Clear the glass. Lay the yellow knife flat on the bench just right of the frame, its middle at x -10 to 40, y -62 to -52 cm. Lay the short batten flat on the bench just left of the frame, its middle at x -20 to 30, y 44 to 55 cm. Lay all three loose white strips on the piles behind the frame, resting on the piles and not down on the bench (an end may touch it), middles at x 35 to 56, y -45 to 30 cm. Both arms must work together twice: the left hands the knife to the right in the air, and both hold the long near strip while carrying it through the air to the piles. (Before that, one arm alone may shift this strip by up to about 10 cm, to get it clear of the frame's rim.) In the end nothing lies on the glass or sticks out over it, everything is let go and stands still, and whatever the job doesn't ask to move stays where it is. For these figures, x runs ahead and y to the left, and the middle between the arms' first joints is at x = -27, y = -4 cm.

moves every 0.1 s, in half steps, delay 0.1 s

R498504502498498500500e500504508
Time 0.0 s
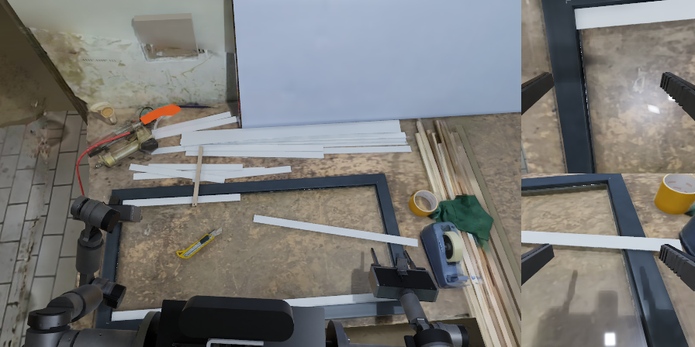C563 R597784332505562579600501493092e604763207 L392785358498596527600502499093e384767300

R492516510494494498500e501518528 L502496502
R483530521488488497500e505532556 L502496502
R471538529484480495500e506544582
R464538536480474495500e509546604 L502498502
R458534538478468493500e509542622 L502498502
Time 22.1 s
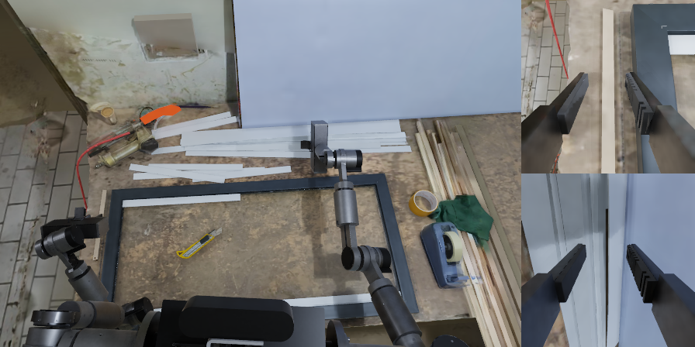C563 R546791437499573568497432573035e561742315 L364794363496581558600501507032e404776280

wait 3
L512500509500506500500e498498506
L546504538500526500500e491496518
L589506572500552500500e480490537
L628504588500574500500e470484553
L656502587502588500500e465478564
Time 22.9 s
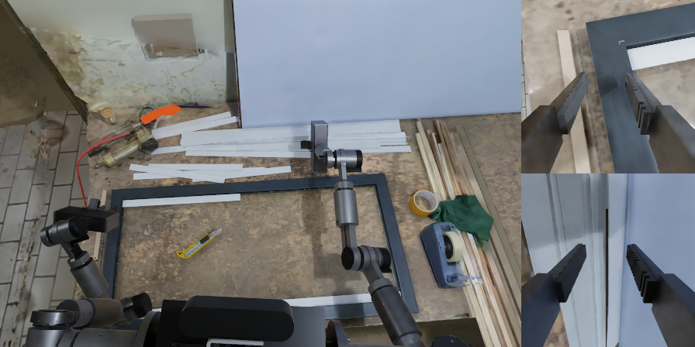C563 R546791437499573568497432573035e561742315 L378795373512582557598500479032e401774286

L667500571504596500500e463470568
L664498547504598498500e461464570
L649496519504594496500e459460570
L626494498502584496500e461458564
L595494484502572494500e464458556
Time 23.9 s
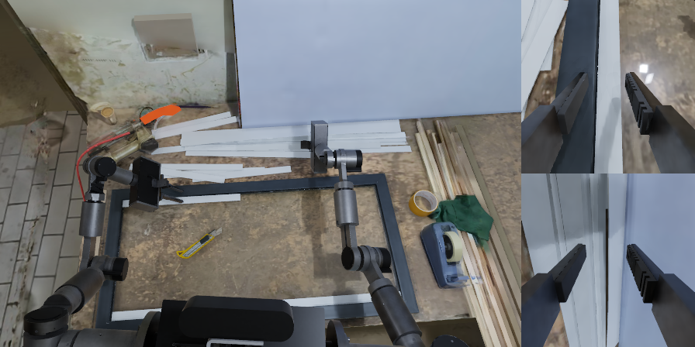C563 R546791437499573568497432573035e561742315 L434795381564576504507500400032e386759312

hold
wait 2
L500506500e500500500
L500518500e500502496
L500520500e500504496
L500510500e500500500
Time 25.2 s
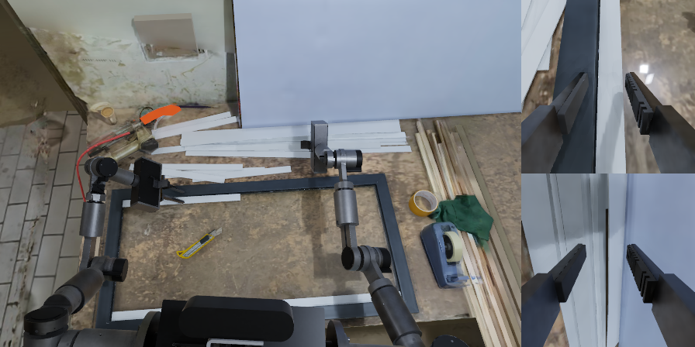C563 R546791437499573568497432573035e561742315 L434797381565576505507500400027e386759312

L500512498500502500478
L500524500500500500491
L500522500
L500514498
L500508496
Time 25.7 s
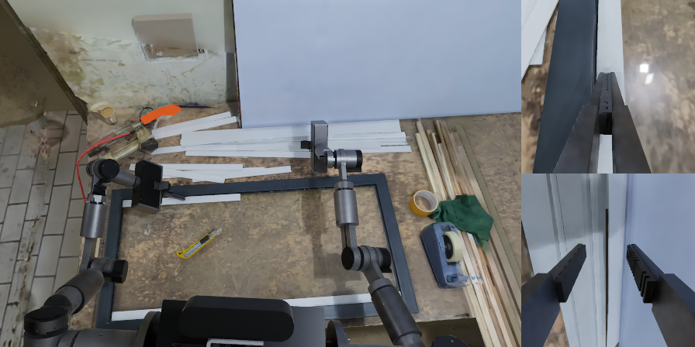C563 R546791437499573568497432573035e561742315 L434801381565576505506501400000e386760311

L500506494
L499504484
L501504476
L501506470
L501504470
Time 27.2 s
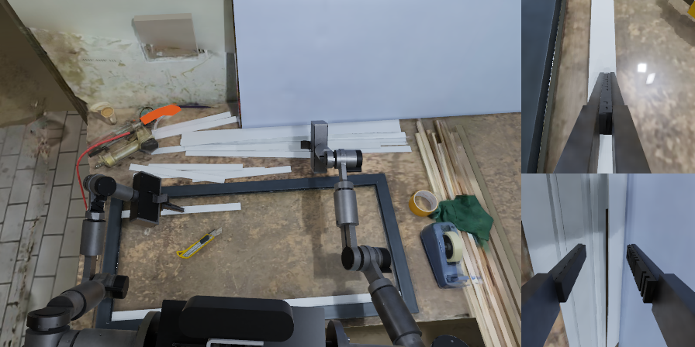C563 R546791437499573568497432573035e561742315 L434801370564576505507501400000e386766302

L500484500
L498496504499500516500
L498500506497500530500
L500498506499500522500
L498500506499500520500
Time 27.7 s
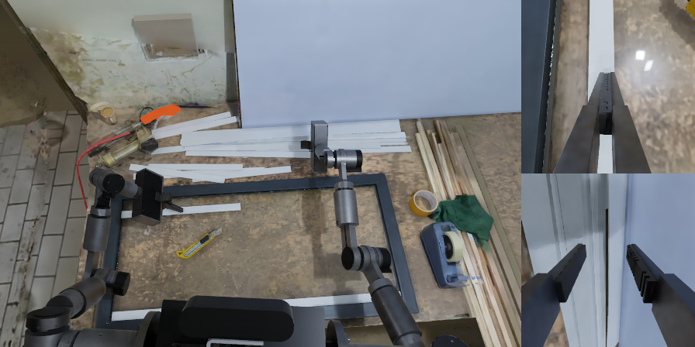C563 R546791437499573568497432573036e561742315 L434799370554584503506499400000e387764306

L496500504499500524500
L498498506499502522500
L498500506499502522500
L498500506499500522500
L498498504499500522500
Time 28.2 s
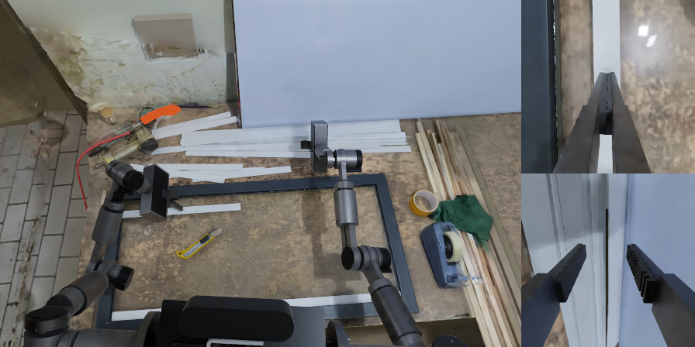C563 R546791437499573568497432573036e561742315 L433799371536593502506500400000e390760311

L500498504499500516500
L500498504499500516500
L498500504499500520500
L498500504499502520500
L498498504499502516500
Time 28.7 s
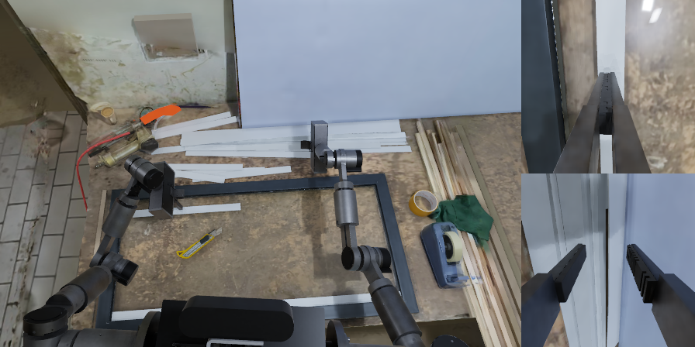C563 R546791437499573568497432573036e561742315 L433799372519598501506499400000e394757316

L498498504501500516500
L498500504499500520500
L498500504499500522500
L500498504501500516500
L500498502500500506500
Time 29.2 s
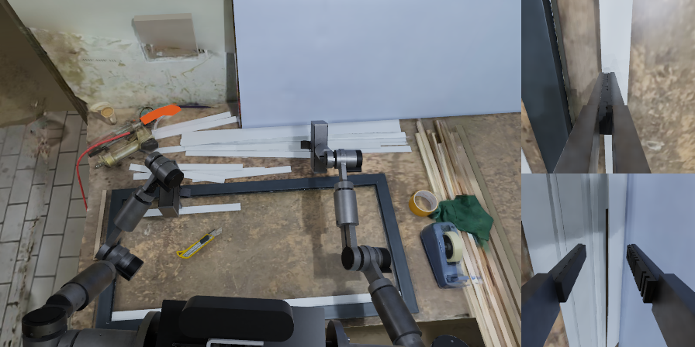C563 R546791437499573568497432573036e561742315 L432799373502600500506500400000e399753320

hold
hold
hold
R500500500500500500532 L500504496498500500540
R500500500500500500532 L500506492498500500540
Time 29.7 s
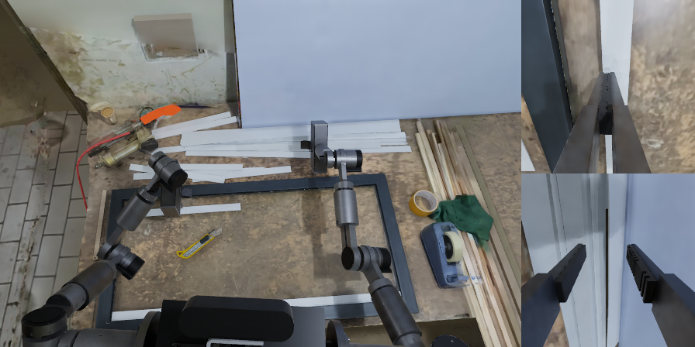C563 R546791437499573568497432573041e561742315 L432799373500600500506500400004e400752321

R500500500500500500522 L502506492500498500534
R500500500500500500509 L502506492500498500521
L500506494500500500508
L500504496
L500504498
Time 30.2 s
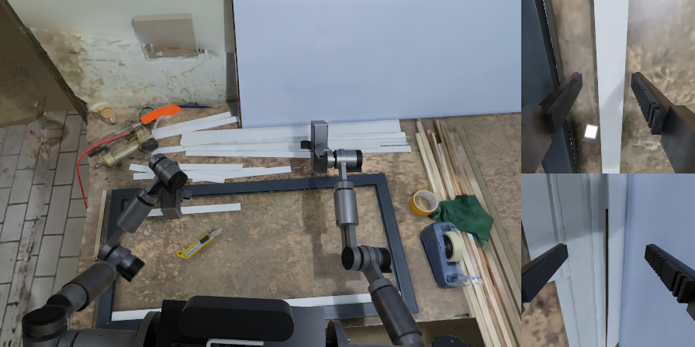C563 R546791437499573568497432573067e561742315 L432800372500600500507500400043e400753320

L500506500
L500506500
L500506500
L500506500
L500504500
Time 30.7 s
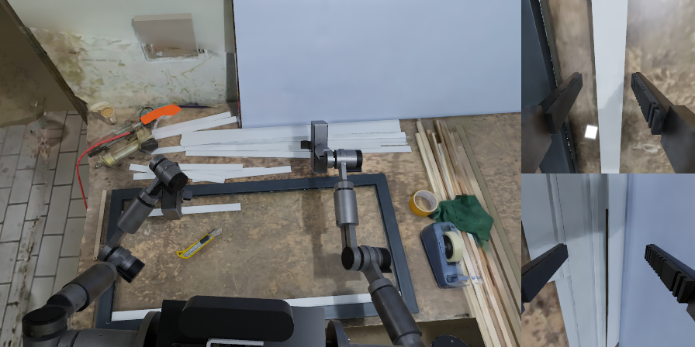C563 R546791437499573568497432573067e561742315 L433801372500600500507500400043e400754319

L500504498
L500506498
L500506500
L500504500
L500504500
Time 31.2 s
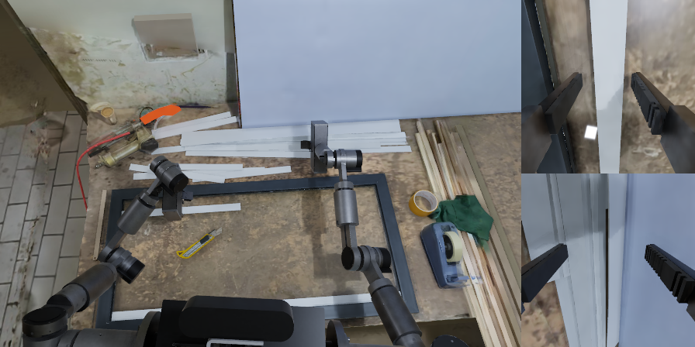C563 R546791437499573568497432573067e561742315 L433802371501600500507500400043e400754319

L498506500
L500506500
L500504500
hold
hold
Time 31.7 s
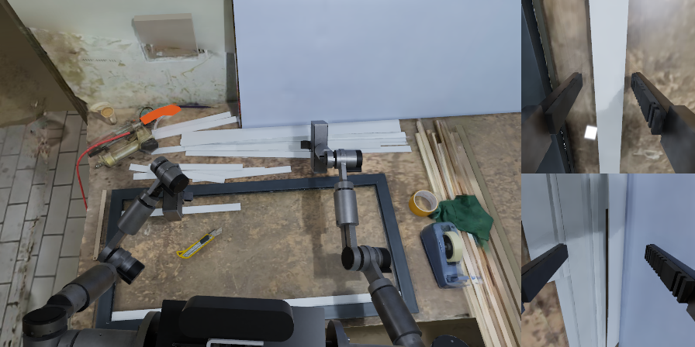C563 R546791437499573568497432573067e561742315 L433803371501600500507500400043e400755319

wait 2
L500500500500500500460
L500500500500500500460
L500502500500500500468
L500502500500500500478
L500500498500500500478
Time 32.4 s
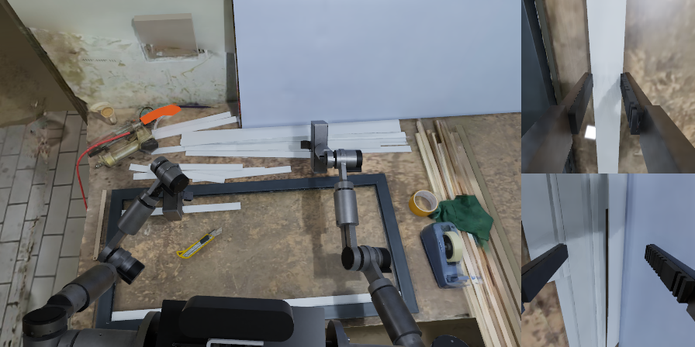C563 R546791437499573568497432573067e561742315 L433803372501600500507500400024e400754319

L500500500500500500478
L500494500
L500488500
L500480500
L500474500
L500470500
L500470500
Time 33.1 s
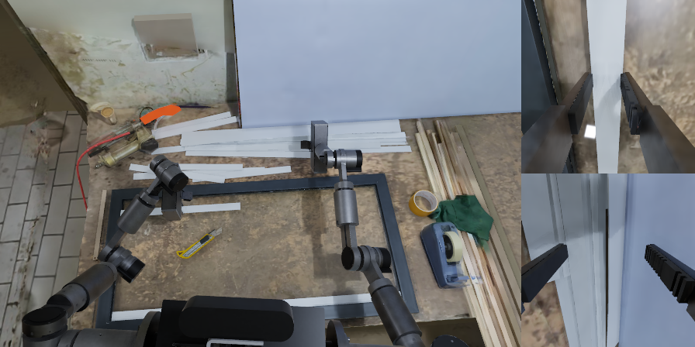C563 R546791437499573568497432573067e561742315 L433800371500600499507499400024e400754319

L500470502
L500474502
L500486500
hold
hold
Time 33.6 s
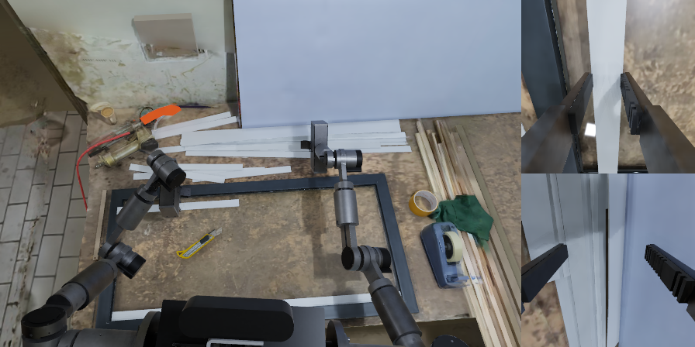C563 R546791437499573568497432573067e561742315 L432794371500600499507499400024e401751322

hold
L505500512e502494504
L518504541506502500490e505482514
L533506577514506497490e507468524
L539504602520506499490e509456532
L535500617522506501490e514446535
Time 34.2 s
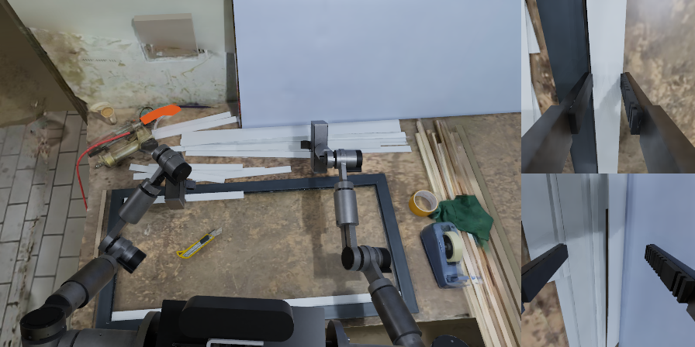C563 R546791437499573568497432573067e561742315 L437795382501600506505506400024e402746325

L527498617522506501490e514444533
L517492611522506501490e511446530
L506490590520504501490e507456522
L501490556512502501490e505474514
L499496522e504488506
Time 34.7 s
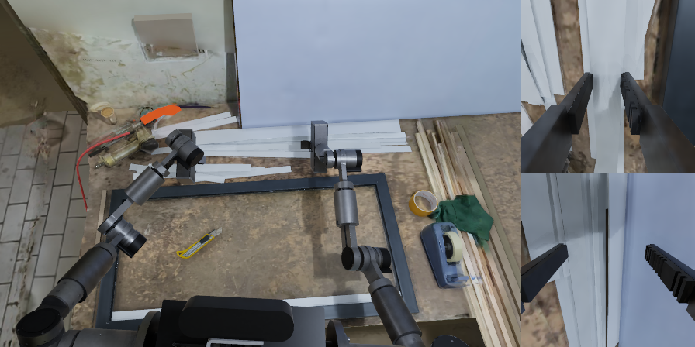C563 R546791437499573568497432573067e561742315 L442795409501597524501524403024e405734332

L500498504
hold
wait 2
L502516508e506500500
L503546520e514498499
L501552520e514498499
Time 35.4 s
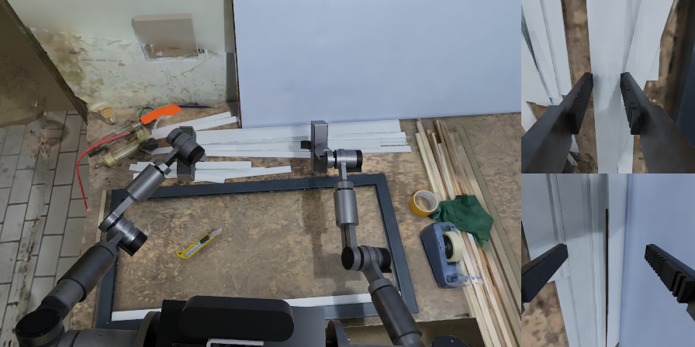C563 R546791437499573568497432573067e561742315 L442798412500597525501525403024e406733333

L500526508e506500500
L500504502
hold
hold
hold
L500500500500500500536
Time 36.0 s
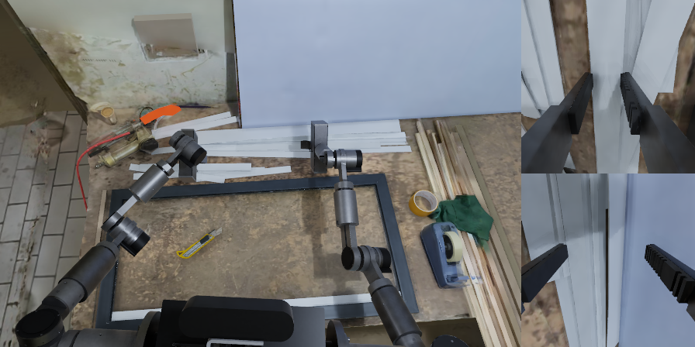C563 R546791437499573568497432573067e561742315 L441803413500597525501525403024e407732333

L500498500500500500536
L500486500500500500529
L500476500500500500516
L500472500
L500472500
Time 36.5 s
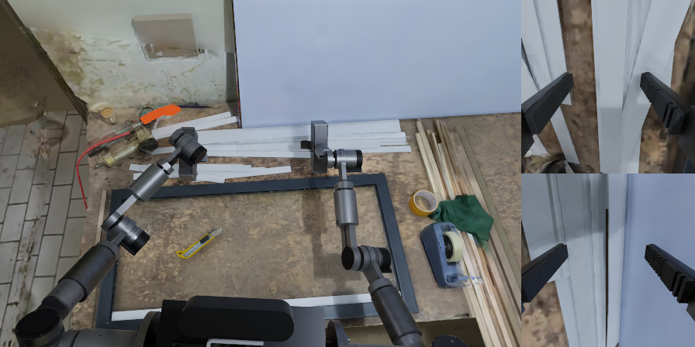C563 R546791437499573568497432573067e561742315 L442800413500597525500525403058e408731333

L500472500
L502470500
L502472500
L500484502
hold
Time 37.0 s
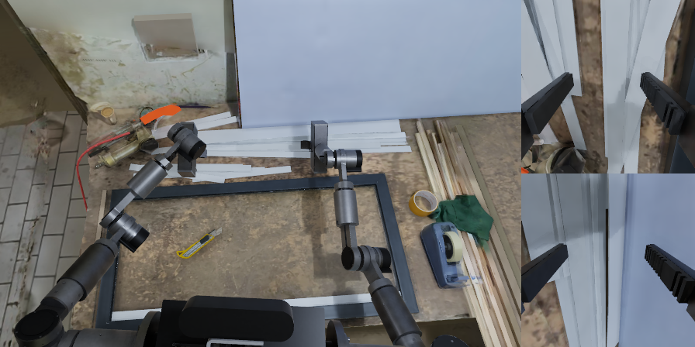C563 R546791437499573568497432573067e561742315 L443793413500597525499525403058e407729334

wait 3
L500502498e498506498
L506502490500496498500e496512496
L509502480500492496500e490520492
L511506471500490496500e485528489
L512508461500486494500e483534487
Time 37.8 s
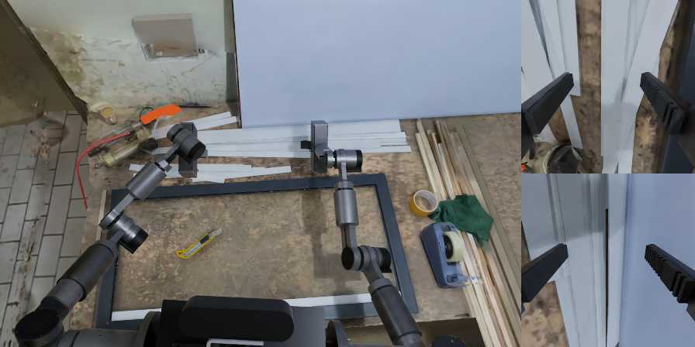C563 R546791437499573568497432573067e561742315 L444791411502597526504526403058e406731334

L514508449500484492500e481542481
L515510437498482492500e479546477
L515510425496480492500e479548475
L512508417496480490500e475550469
L510508407495478488500e472554465
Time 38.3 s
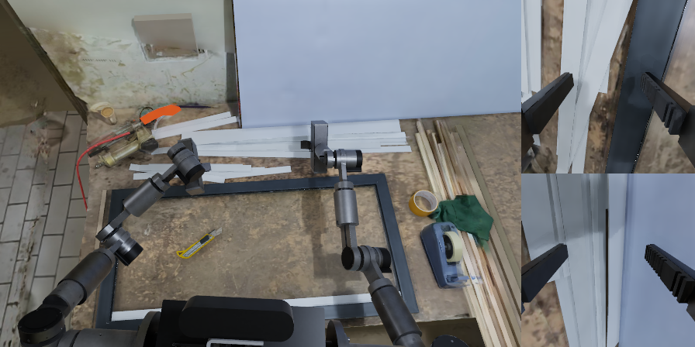C563 R546791437499573568497432573067e561742315 L448793396505597525523523405058e401742328

L505508400495478488500e470554461
L501506398495478488500e472550459
L497504392493478488500e472548457
L493502390493480488500e474544457
L489498394493480488500e474540457
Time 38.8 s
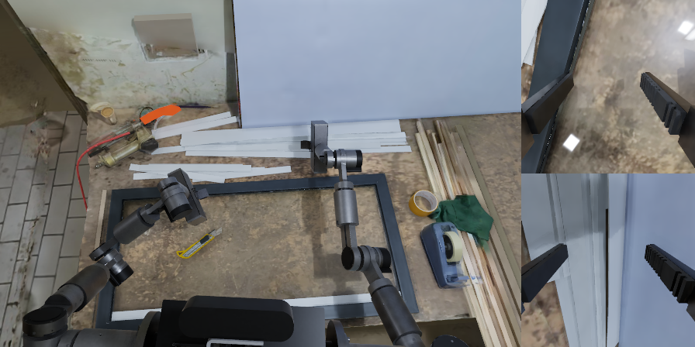C563 R546791437499573568497432573067e561742315 L450793369511597522545515412058e394755318

L486496403491480488500e476534459
L482496407492482490500e478530461
L480494419494484490500e480526465
L483494429494486490500e482522467
L485494441494490494500e487518475
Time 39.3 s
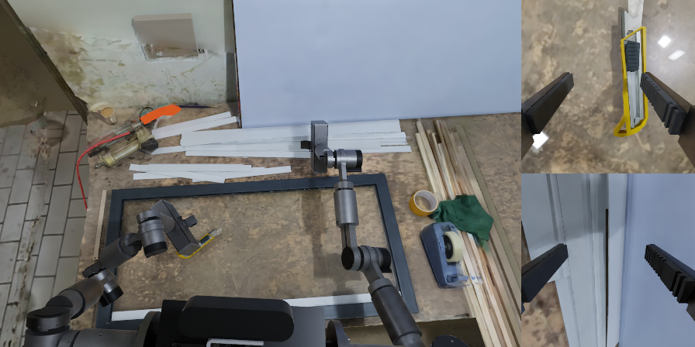C563 R546791437499573568497432573067e561742315 L446791345518597518560504420058e388763308

L488496458496492496500e491512480
L491498476498496496500e493508486
L496500490e498504494
hold
hold
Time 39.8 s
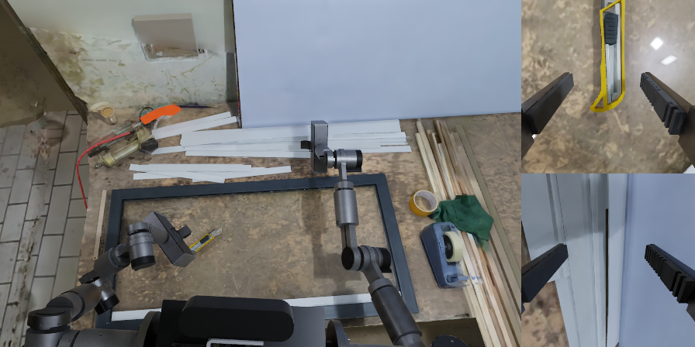C563 R546791437499573568497432573067e561742315 L444790337520597517564500423058e385766303

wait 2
L500522498e491508486
L500566496e468520457
L496576492e462520452
L494540494e479510475
L498510498
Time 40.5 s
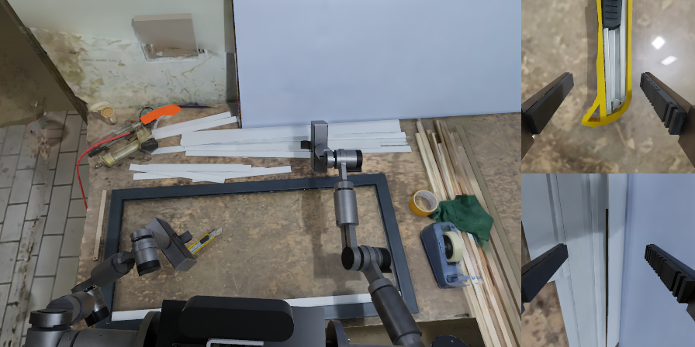C563 R546791437499573568497432573067e561742315 L443801336520597516564500423058e380769297

hold
hold
hold
L500500500500502500460
L500500500500502500460
L500500500500500500460
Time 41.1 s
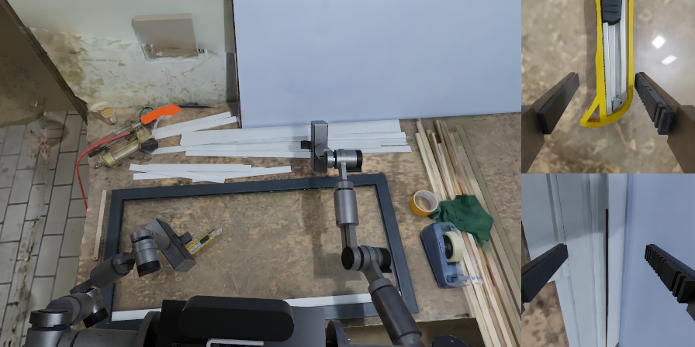C563 R546791437499573568497432573067e561742315 L443802336520597516564500423043e380769296

L500500500500500500463
L500500500500500500464
L500500500500500500464
L500494500
L500488500
L500480498
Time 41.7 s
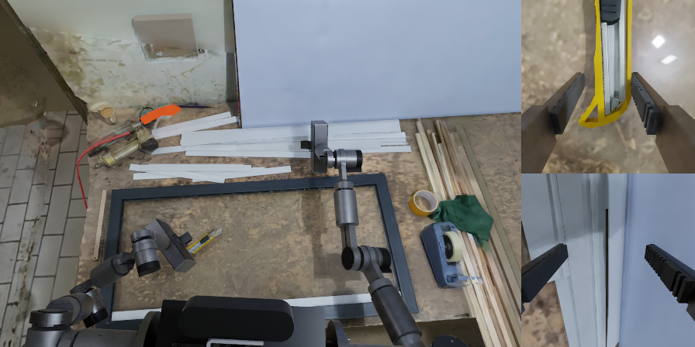C563 R546791437499573568497432573067e561742315 L443802336520597516563500423038e380769297

L500472500e526502509
L500470500e530502509
L502472500
L502484502
L500494502
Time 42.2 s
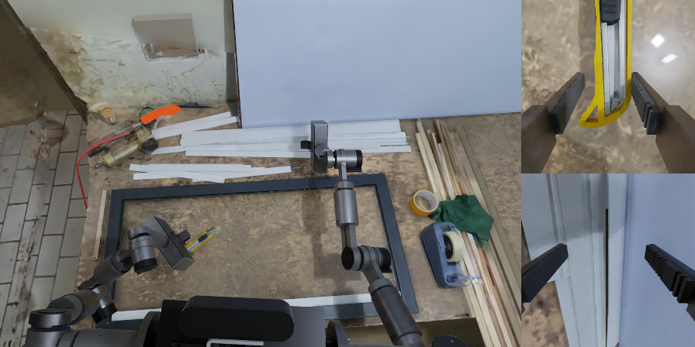C563 R546791437499573568497432573067e561742315 L442795335519597516563500423038e385769299

L500500500
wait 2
L502500500500502502490e502498504
L510500506500510502490e506496510
L519502511500520502490e513492517
L529502515500528504490e517488525
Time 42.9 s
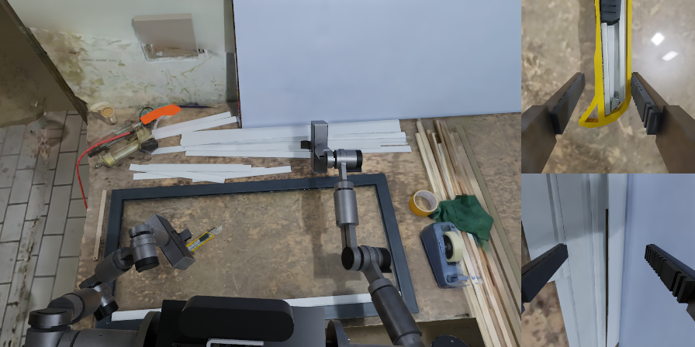C563 R546791437499573568497432573067e561742315 L444795336519597515559501419038e386768301

L537500518500536506490e524482533
L543498522500542506490e528476539
L545496524498546504490e530474541
L549492524498550504490e532468543
L549492522498550502490e532466543
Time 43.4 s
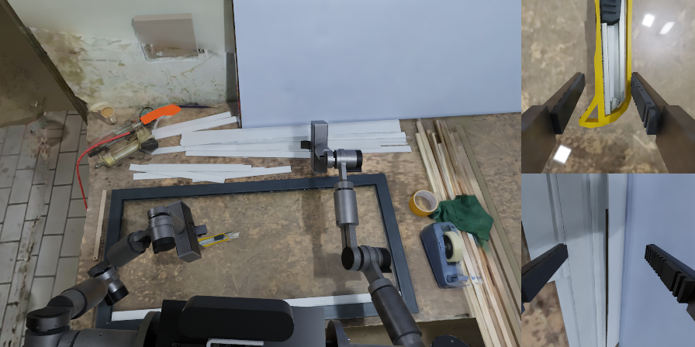C563 R546791437499573568497432573067e561742315 L454795341519598506525502403038e392762310

L553486522498550500490e534464543
L553482520498550498490e534460541
L551480518498548498490e534460539
L545480514498544496490e530462533
L543480512498540494490e527464529
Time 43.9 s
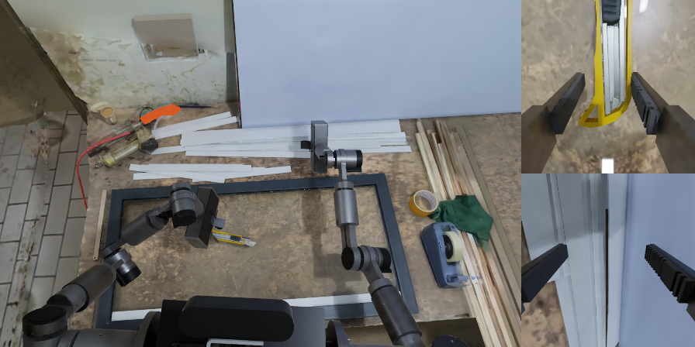C563 R546791437499573568497432573067e561742315 L467792346520598495479499402038e401753320

L536480508500532496490e523466525
L530482507500526496490e521472519
L520488505498520496490e515480513
L514492501498512498490e510486508
L506496502e504494504
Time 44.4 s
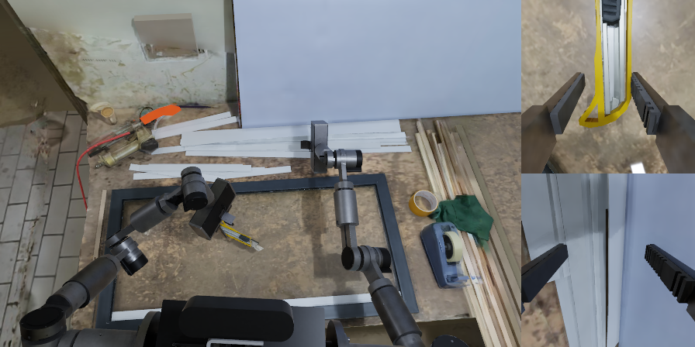C563 R546791437499573568497432573067e561742315 L475788348522597488455499411038e406746325

hold
hold
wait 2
R500500498500502502500e500502498
R500502492498506508500e500510494
R499502482499510514500e501518488
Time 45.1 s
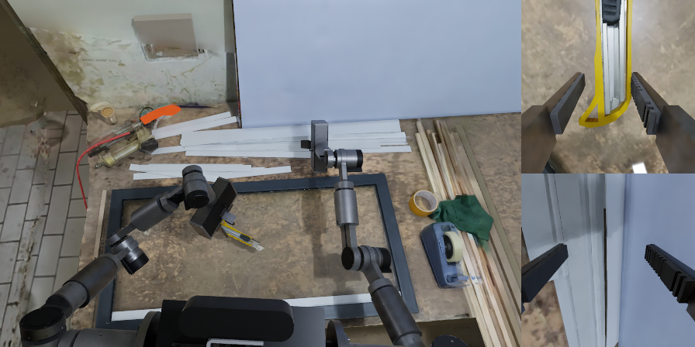C563 R546790437498573568498431573067e561743314 L475787348522597487454499411038e407745326

R497504470497516520500e503530480
R490506458495518526500e503536474
R482502451493518530500e505540468
R471500439492518534500e504542464
R459496426492516536500e504548456
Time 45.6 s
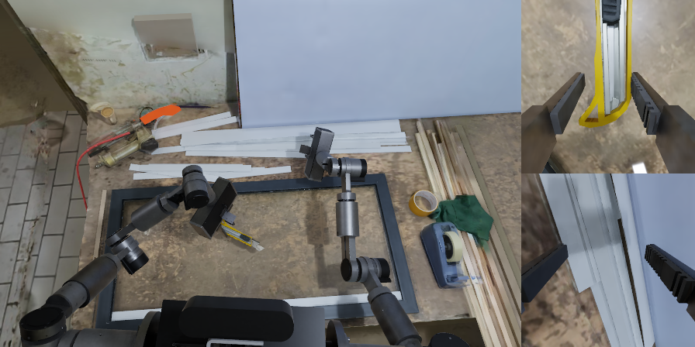C563 R542790427491574566525437574067e561751308 L475787348522597487454499411038e407745326

R444494412490512539500e506550450
R431490397488510539500e508550446
R421486383486506539500e505548442
R414484372486500537500e505544440
R408482358484496535500e507542436
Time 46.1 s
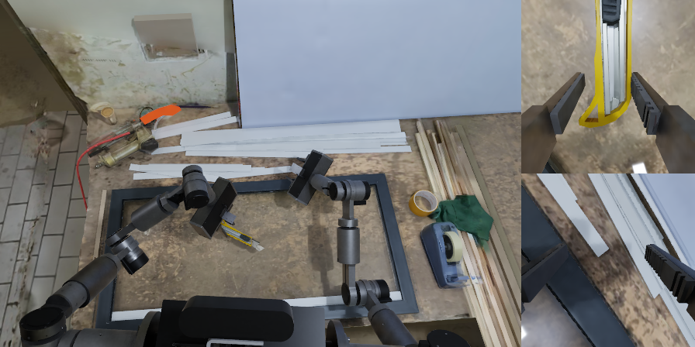C563 R524787401470574560551459576067e563763295 L475787348522597487454499411038e407745326

R409482348481494533500e507538438
R417480344481490529500e505532440
R427480345481488523500e503526444
R435482353481488519500e504522450
R448484366483488515500e504518456
